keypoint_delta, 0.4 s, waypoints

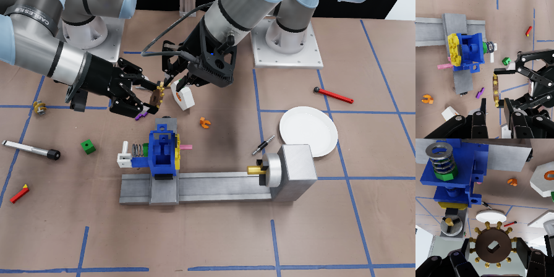R -94 558 417, 82 58 3, -9 7 99, 68. L -46 498 416, -52 86 1, -86 -52 3, 26. Camera 792, 5 87 49, 100 -5 0

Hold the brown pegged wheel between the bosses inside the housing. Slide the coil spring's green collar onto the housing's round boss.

R505492500498502539504497460 L506499503497496496487494499
